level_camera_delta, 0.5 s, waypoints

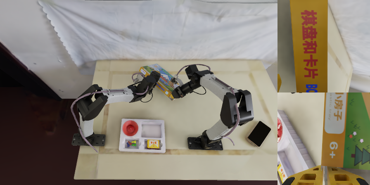R 200 808 416, -67 73 -10, 57 59 57, 3. L 89 793 522, 44 48 76, 36 -87 34, 94. Camera 935, -1 88 48, 100 1 0

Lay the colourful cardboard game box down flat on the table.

R500499500500500500497 L511526526499501501487
